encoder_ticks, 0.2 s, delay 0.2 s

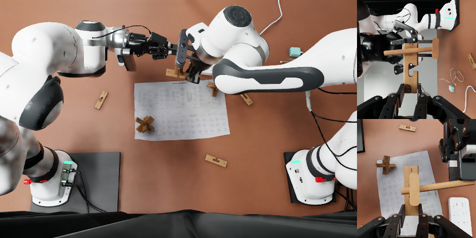R joints 63 -3 -5 -130 9 143 -30, 293 -22 274, 6 30 -95, 99 -13 2, 27. L joints 87 -23 -115 -134 -119 85 -130, 374 27 313, -17 -99 0, 1 0 -100, 27. Camera -165 29 1102, 33 -1 -94, -1 -100 1
2765,2011,1994,571,2149,3676,1701,27,3037,1789,734,522,693,3010,566,27

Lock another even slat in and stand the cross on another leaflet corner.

2763,2027,1996,594,2152,3660,1701,0,3037,1789,734,520,693,3012,568,0
